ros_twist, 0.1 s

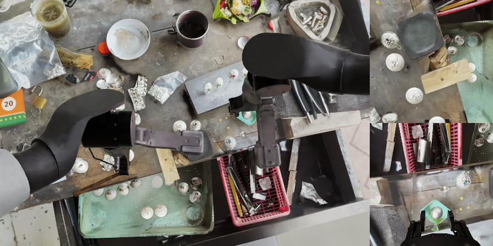R 400 -156 166, 0 0 -100, 16 99 0, 39. L 378 119 153, 1 0 -100, -96 27 -1, 28. Camera 179 44 1116, 23 -6 -97, -26 -96 0

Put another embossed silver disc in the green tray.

right_twist: {linear: {x: 0.004, y: 0.001, z: 0.014}, angular: {x: 0.00, y: 0.00, z: 0.00}}
right_gripper: {position: 0.040}
left_twist: {linear: {x: 0.000, y: 0.000, z: 0.000}, angular: {x: 0.00, y: 0.00, z: 0.00}}
left_gripper: {position: 0.000}
